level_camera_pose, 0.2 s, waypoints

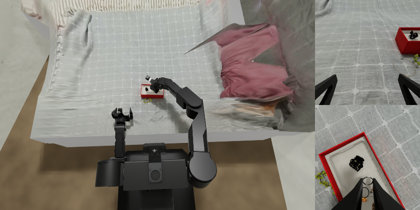R -31 1165 625, -45 86 24, 48 0 88, 16. L -239 1160 442, -2 34 94, 100 0 2, 99. Camera 1235, 1 93 38, 100 -1 0
R492791406455586524548500588016 L440790360498534594600500502099

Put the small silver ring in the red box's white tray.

R491793406455586524547500588014
